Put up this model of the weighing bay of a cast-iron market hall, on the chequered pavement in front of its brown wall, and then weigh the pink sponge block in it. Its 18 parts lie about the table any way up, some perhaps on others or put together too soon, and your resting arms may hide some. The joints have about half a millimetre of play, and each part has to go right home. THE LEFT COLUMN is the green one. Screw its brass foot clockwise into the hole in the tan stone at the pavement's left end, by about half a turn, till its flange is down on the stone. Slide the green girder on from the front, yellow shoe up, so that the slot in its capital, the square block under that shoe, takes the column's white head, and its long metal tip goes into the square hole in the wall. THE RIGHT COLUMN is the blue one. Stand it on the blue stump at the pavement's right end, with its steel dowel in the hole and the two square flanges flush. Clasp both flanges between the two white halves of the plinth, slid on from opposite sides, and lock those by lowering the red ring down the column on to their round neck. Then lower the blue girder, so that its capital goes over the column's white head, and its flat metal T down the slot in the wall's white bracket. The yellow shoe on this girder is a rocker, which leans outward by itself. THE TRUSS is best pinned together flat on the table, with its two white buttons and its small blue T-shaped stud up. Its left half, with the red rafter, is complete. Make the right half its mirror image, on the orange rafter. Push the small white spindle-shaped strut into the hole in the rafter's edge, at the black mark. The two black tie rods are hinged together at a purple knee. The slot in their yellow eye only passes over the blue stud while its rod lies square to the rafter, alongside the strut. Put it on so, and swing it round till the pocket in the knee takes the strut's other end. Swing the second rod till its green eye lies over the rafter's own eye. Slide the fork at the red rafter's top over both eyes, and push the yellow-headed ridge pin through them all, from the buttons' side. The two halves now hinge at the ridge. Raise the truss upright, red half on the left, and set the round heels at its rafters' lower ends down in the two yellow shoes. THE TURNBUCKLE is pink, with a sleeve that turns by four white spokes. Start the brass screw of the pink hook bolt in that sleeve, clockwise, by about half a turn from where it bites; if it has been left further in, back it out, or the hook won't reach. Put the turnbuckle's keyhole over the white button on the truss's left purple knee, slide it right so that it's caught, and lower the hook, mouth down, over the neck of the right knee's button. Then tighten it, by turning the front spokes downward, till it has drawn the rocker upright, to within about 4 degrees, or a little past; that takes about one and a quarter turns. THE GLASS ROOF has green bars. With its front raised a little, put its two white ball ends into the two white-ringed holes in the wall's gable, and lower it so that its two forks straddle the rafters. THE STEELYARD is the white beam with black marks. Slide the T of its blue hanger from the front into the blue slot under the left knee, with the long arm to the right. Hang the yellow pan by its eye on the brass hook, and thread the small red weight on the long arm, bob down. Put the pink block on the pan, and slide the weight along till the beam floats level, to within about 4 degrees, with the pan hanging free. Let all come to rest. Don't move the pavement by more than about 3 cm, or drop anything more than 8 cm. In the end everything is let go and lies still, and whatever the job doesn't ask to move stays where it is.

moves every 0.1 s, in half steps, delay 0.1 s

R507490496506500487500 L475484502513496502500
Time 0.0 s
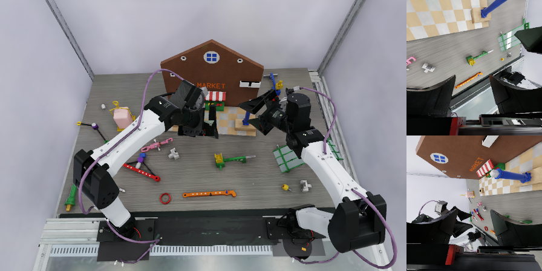C560 R531680379445536575542590487086 L499690363549581531587458473086

R516480491513502475500 L449466504525494505500
R516476491515502474500 L447460505528494503500
R522458489521502468500 L439432511540492502500
R524444490528502464500 L429424521545490504500
R523450493525504467500 L436442523539488504500
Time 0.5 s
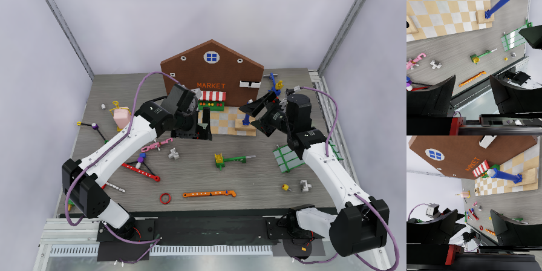C560 R533681377449541576552585490086 L492687361546580539588463471086

R525452492524504465500 L431440526542486507500
R527456493523504461500 L427440528543486509500
R525460494520504464500 L436448525538488509500
R527454493523504461500 L429438527542484507500
R530452490523504459500 L426434526543484509500
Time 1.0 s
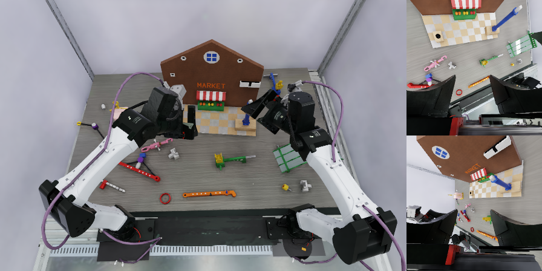C560 R536676375457542580568574498086 L480679362539572557592474471086

R529456493522504464500 L435442525538484509500
R531452492521504462500 L428436525541482510500
R534454489523506459500 L424436524541480510500
R530458490520506464500 L431444522537482509500
R532454490519506462500 L426436524539480511500
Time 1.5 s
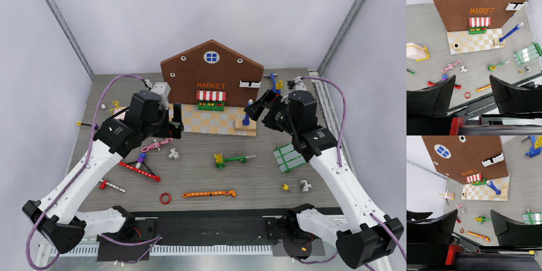C560 R539672373465543583581558504086 L468671363530562573595484475086

R535452491521506460500 L423432523540478512500
R532452494517506463500 L431440522535480512500
R533454491517506463500 L429436521535478512500
R535456491516506465500 L433440520533478510500
R533458491516506465500 L435444519530478509500
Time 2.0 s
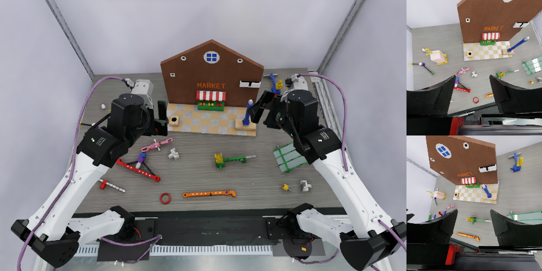C560 R543667371474543586591540508086 L456662365518550585598494482086

R529460493514506472500 L445450518528480508500
R531456492515506470500 L463460516521486506500
R532454490517506467500 L477470514516492503500
R532452490516506465500 L485478513511494501500
R527456493515506474500 L489478512511494501500
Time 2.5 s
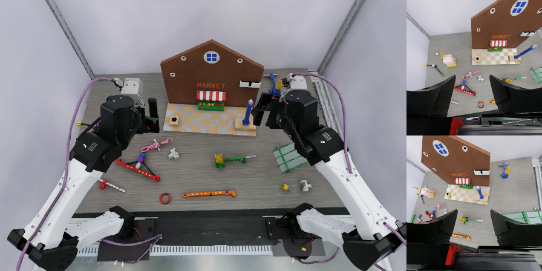C560 R546664369481543588597522510086 L449658366510543590599499489086

R530460495514506477500 L491478511510496499500
R530464495512506477500 L491478511510496499500
R527462491512506477500 L493478511510496499500
R524456490514506477500 L493478511510496499500
R525456492514506477500 L493480511510496499500
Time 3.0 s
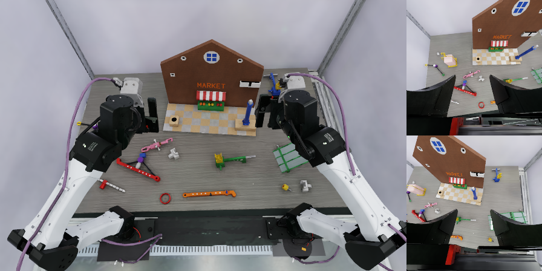C560 R548662368486542590599508511086 L449658366510543590599500489086

R523462495512506484500 L493478511510496499500
R522468497509506489500 L493478511510496499500
R518472498508506493500 L493478511510496499500
R515472500508506498500 L493478511510496499500
R513472500508506498500 L493478511510496499500
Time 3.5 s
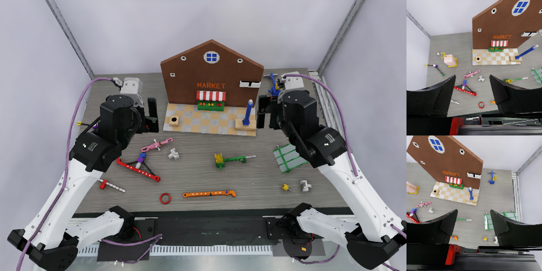C560 R550660367490541590599500511086 L449658366510543590599500489086

R512472498508504499500 L494480508510496499500
R510470499508504499500 L496484506508498498500
R510472499508504499500 L497488503
R510472499508504499500 L496494501
R510472499508504499500 L498496501
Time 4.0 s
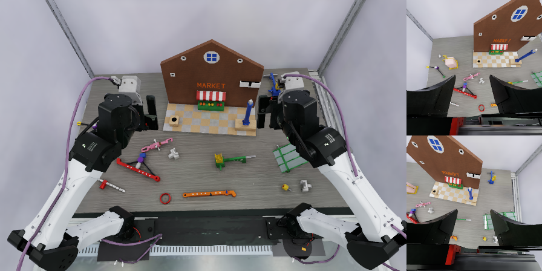C560 R550660367491541591599500511086 L448656367508540591600500491086

R510472499508504499500
R510472499508504499500
R510472499508504499500
R508474499506504500500
R506480500506502500500
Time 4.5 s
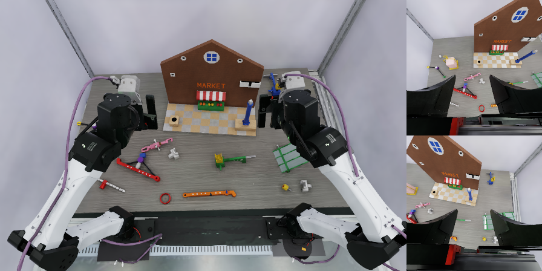C560 R551658367491540591600499510086 L448656367508539592600500491086

R504490499
hold
L504502499
hold
R499504503
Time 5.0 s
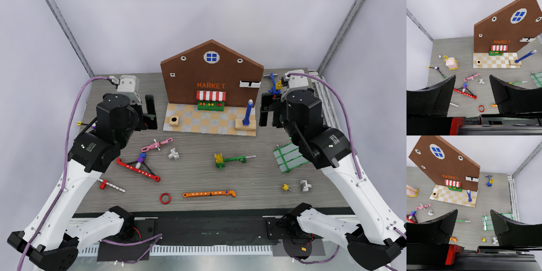C560 R551656367492538592600499509086 L448655367509539592600499491086

R499504503
R499504503
R499504503
R499504503
R499504503
hold
R501524479489502499500 L499522477490498501500
R505544456479502499500 L497542453480498502500
R508558439472502498500 L492556437473498502500
R514572426466504498500 L486566425467494502500
R519582421461506498500 L481574420463492503500
R517584423461508496500 L481576422462490506500
R519586421458508495500 L479580421460490507500
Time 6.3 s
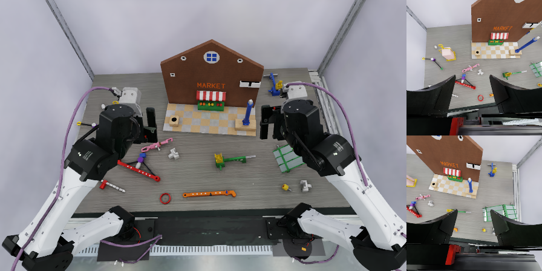C560 R551663357491549587599500511086 L448663357511550586599498489086

R519584421460510494500 L477580421460488507500
R522580424463510495500 L476574424463488508500
R521562441471510495500 L477556440471488507500
R523554448473510496500 L477546449475490506500
R519546454477510495500 L477542455479490507500
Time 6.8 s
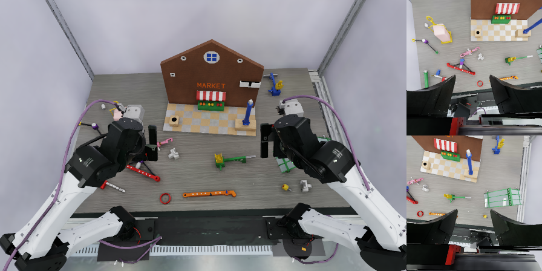C560 R552674345492564577600500510086 L447674345509566575599498490086

R518546457477508495500 L480540456481490506500
R516542459480506496500 L483536459483492506500
R518536465482508495500 L483530466485492507500
R515532468484506497500 L481526473485492507500
R512530471484506497500 L481524475488492508500
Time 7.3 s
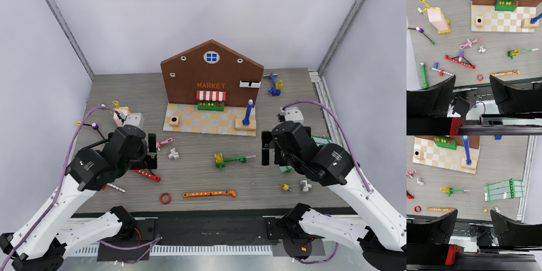C560 R554678339494570571600500508086 L446679339508571569600497492086

R512530471484504495500 L481522475488492508500
R512530471484504495500 L483524474487494506500
R510528474486504496500 L484520476488494508500
R510526478488504495500 L483516480492494507500
R509522482489504497500 L486512483492494507500
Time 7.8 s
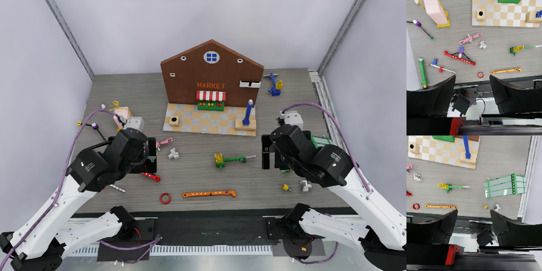C560 R554681337495573568600500507086 L446681337507574566600497493086

R510516484491504497500 L486510488494494506500
R510516486491504497500 L484510490494494506500
R508516487491502497500 L484508490494494508500
R508516487491504497500 L487508492494494508500
R508516487492502496500 L486508490496496506500
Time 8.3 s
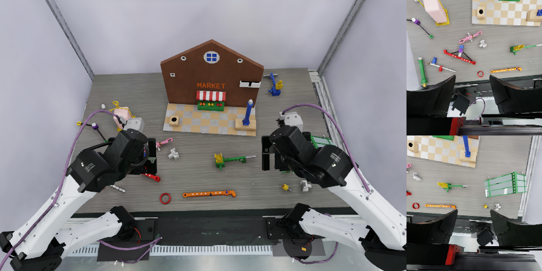C560 R554681336495573568600500507086 L446682336507575566600497493086

R508514487492502496500 L487508492496496506500
R509516489492502496500 L487508492496496508500
R509514489492502496500 L487508492496496508500
R509516489492502496500 L487508494496496508500
R509514489492502496500 L487508494496496508500
R509514489492502496500 L487508494496496508500
R507514489492502496500 L487508494496496508500
R507514489492502496500 L487508494496496508500
R507514489492502496500 L487508494496496508500
R509514489492502496500 L487508494496494508500
R509514489492502496500 L488506495496496506500
R507514489492502496500 L491504497
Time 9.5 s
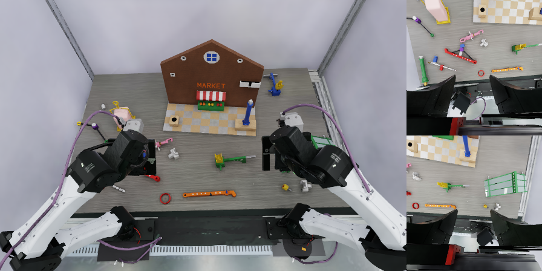C560 R554681336495573568600500507086 L445682335505576565600498494086

R507512489492502496500 L493500498
R505512490493502498500 L496500499
R506512492493502498500
R506512492493502498500
R504512492493502498500
R503512491493502498500
R523508514497502497500 L475496521504498501500
R545506534499502498500 L455492544506496500500
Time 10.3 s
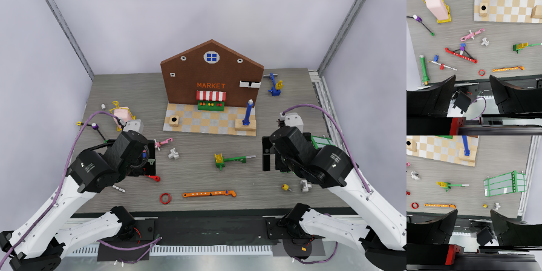C560 R555682335496574567600499507086 L444682335504576565600499494086

R562502556504502499500 L442490563511498501500
R537498543504494501500 L470490550510510499500
R524494549507484502500 L482486554514520498500
R520494557509480501500 L480482561516522497500
R539494569511486503500 L463480575518516496500
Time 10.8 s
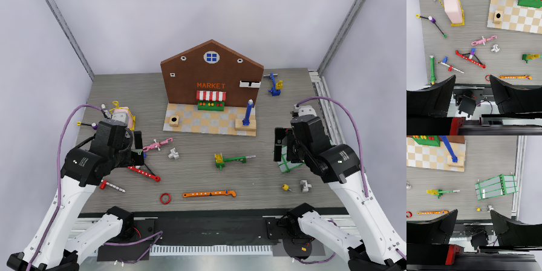C560 R566682343502573569600498499086 L432683342497576565600501504086

R526494555509486503500 L478482562516518497500
R519492559509482503500 L483482566516522499500
R521492567511482503500 L480482574516522499500
R539488576514488504500 L462480584520518498500
R528488560512488505500 L473478567518516498500
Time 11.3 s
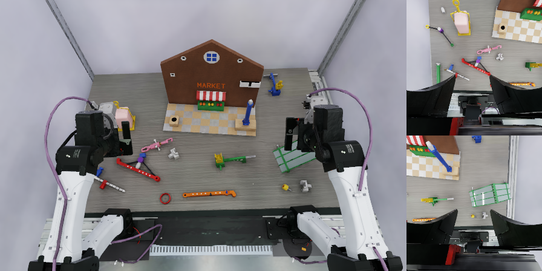C560 R576681353503570571600498498086 L422682352496573568600500505086

R525482564514486504500 L476472571523518499500
R528476567518486503500 L475464573525518500500
R545472580520490504500 L458460585527514500500
R534470567520490502500 L469462573525512500500
R531462570521488501500 L468454577528514502500
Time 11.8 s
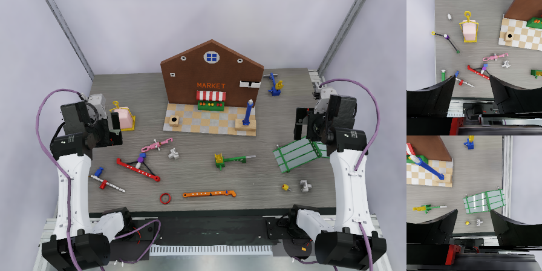C560 R586684363503570572600498497086 L413684362497572569600499505086

R534458573523488501500 L467448580530516501500
R544456578524490503500 L454446586530512503500
R539464567521492501500 L463452575526512502500
R529466558520490502500 L473454567527514504500
R521462552519490500500 L479450559527514504500
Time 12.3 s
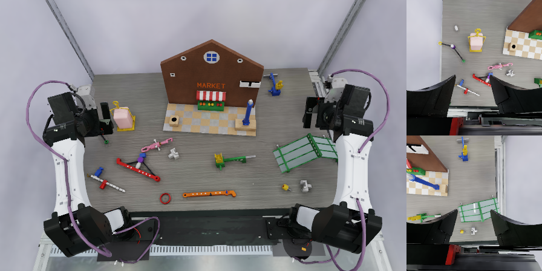C560 R594682373503566575600499497086 L404683372498568573600498505086

R523460551519492500500 L477450558527512504500
R522464548519494500500 L479452553524510503500
R519470540517494501500 L484454549522510503500
R515470535515494501500 L487456544520510504500
R515468533515492501500 L490456541520510504500
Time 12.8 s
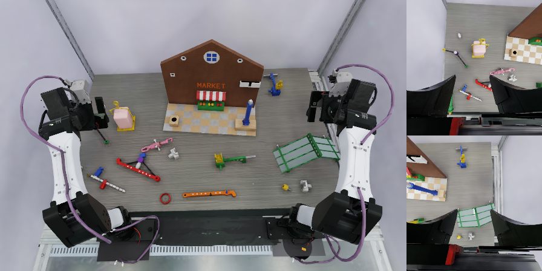C560 R598681379503562578600499498086 L400682378498565576600497504086

R512468532515492501500 L489458537520510504500
R512470530513494502500 L489458537520510504500
R512470530513494500500 L489458537520510504500
R509472527513494500500 L492458534518510505500
R505472522513494500500 L497460528518510505500
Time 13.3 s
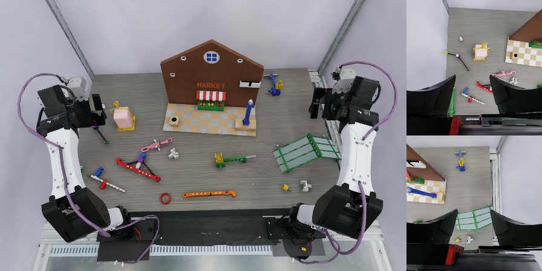C560 R601681382502561579600499498086 L397681381498563577600497504086

R503474516511494501500 L502460525516510505500
R500474515511494501500 L501460523516510503500
R500476515509494501500 L502462520516508503500
R500476515509494501500 L502462520516508503500
R500476515509494501500 L502464520516508503500
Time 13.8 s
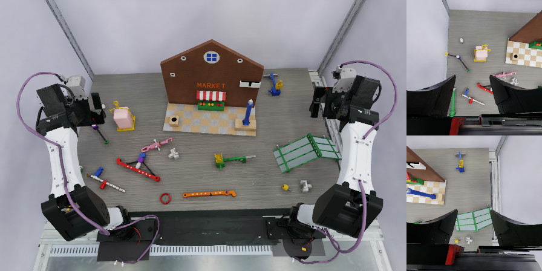C560 R601680383502560580600499498086 L397681382499563578600498504086

R500476513509494501500 L502464520516508503500
R500476513509494501500 L502466520516508503500
R499480511509494501500 L502464520516508503500
R501484508507496502500 L502466520516508503500
R501486508507496502500 L502466520516508503500
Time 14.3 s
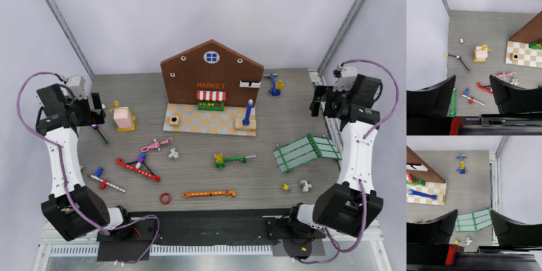C560 R601679383501559581600499499086 L397681382498562578600498504086

R501486508507496502500 L502466518516508503500
R501486508506496500500 L504466518514508504500
R501486508506496500500 L504466518514508504500
R501486508506496500500 L504466518514508504500
R501488508506498500500 L504468518513508502500
R501486508506498500500 L504468518513508502500
R501488508506498500500 L504466518514508504500
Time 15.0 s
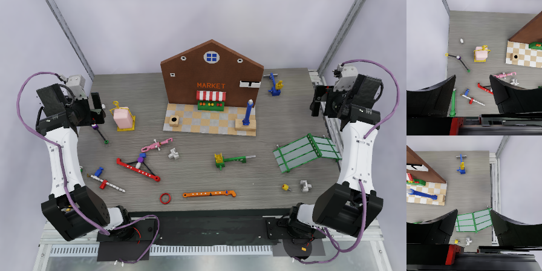C560 R601679384501559581600499499086 L396681382498562578600498504086

R500488506504498501500 L504468518513508502500
R500488506504498501500 L504468518513508502500
R500488506504498501500 L504468518514508504500
R500488506504498501500 L504466518514508504500
R500488506504498501500 L504466518514508504500
R500490506 L504468518513508502500
R499492504 L504468518513508502500
R501496504 L504466518513508502500
R501496502 L504468518514508504500
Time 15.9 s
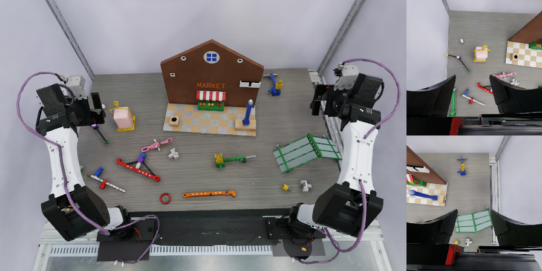C560 R601678384501558582600499500086 L396681382498562578600498504086

R501496502 L504466518514508504500
R501496502 L504466518514508504500
L504468518513508502500
L504466518513508502500
L504468518513508502500
L504466518514508504500
L504468518513508502500
L504468518513508502500
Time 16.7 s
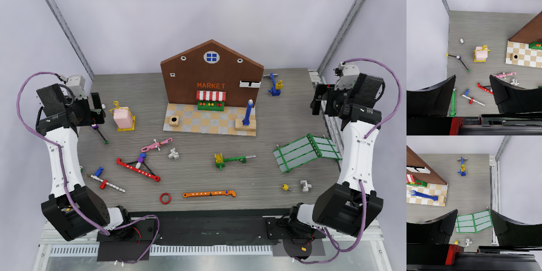C560 R601677384500557582600499500086 L396681382498562578600498504086

L504466518513508502500
L504466518514508504500
L504468518514508504500
L504468518513508502500
L504468518513508502500
L504466518514508504500
L504468518514508504500
L504466518514508504500
R470500503500494500460 L504468518513508502500
R439500507498486501460 L504468518513508502500
R415500509498482501465 L504468518513508502500
R400498509498480501492 L504466518514508504500
R403498504496484501495 L504468518514508504500
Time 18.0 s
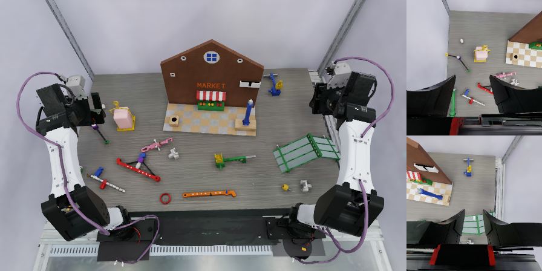C560 R593677386493557582600500509043 L396680382498562578600498504086

R410498502496488499500 L501468516513508502500
R411496499496488499500 L503470516513508502500
R413496498496490499500 L503472516511508503500
R415500498494490500500 L500472515511506503500
R416504500492490501500 L500474515511506503500
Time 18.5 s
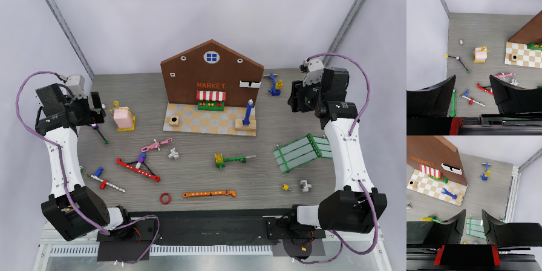C560 R574676388481556580597500524040 L397680382499561579600497503086

R414508500491490499500 L500474515511506503500
R416512500489490499500 L500474515511506503500
R415514498489490497500 L500474515511506503500
R418514499489490497500 L500474515509506503500
R426514499491492497500 L500478513509506503500
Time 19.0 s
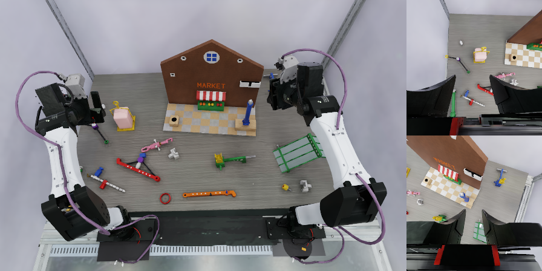C560 R555675391470557576593500536040 L397679383500560580600497502086

R451514497491498497500 L501484508507504502500
R469524502492502496500 L502494506
R479530507493504498500 L501496504
R480534509493504498500 L501496504
R482530510 L501496502
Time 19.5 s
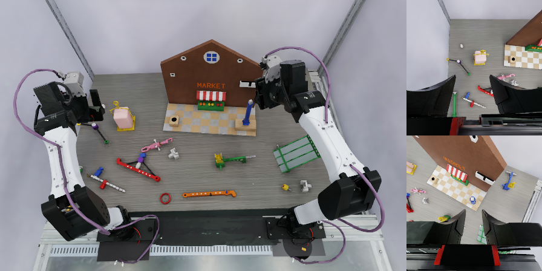C560 R546677392466559573591501541040 L397677384500558582600498501086

R486530509 L501496502
R490528507
R494528508
R494534506
R493542504494504496500
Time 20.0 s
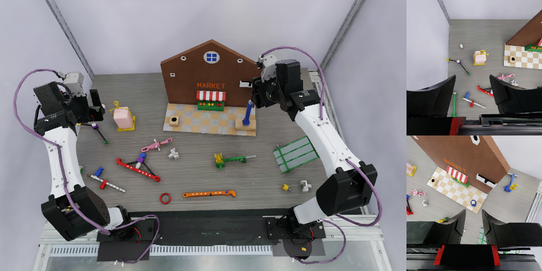C560 R544678395466559573591501541040 L397677384501558582600498500086

R492544502494504496500
R494540500494504496500
R497534497495504497500
R498528494495504497500
R498526492495504497500
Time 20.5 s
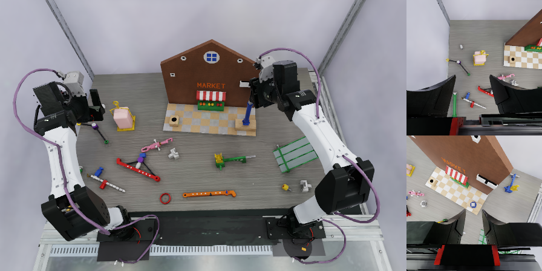C560 R543681397466559573591501541040 L397677384501557582600498500086

R499526492494504496500
R499526492494504496500
R499526492494504496500
R499528492494504496500
R499526492494504496500
R499528492494504496500
R499528490492504496500
R499528490492504496500
R499528490492504496500
R499528490492504496500
R499528490492504496500
R499526490495502497500
R500520494
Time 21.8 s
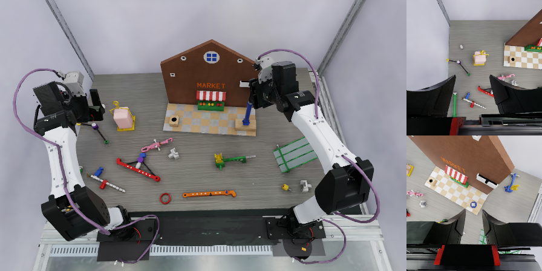C560 R543682396467560573591501541040 L397676384501557582600498500086

R503508497
R503496501
R501494502
R501494502
R497506509
R495518516502498499500
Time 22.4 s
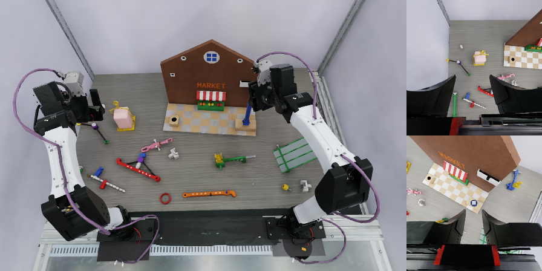C560 R543685395467561572591501541040 L397676384501557582600498500086

R493520517
R493524517
R492518515
R494510513
R492510513
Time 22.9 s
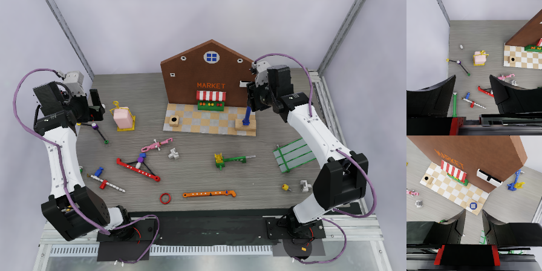C560 R542689398467562571591501541040 L397676384501557582600498500086

R493512511
R493510511
R495512510
R495510510
R495508510
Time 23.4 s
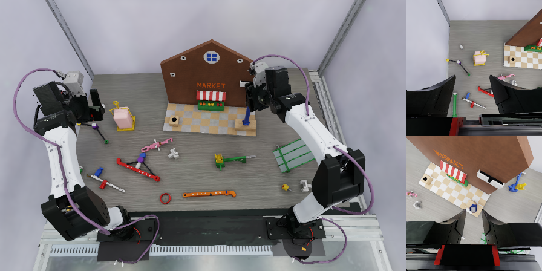C560 R541691400467562572591501541040 L397676384501557582600498500086

R496506508
R497502505
hold
hold
hold
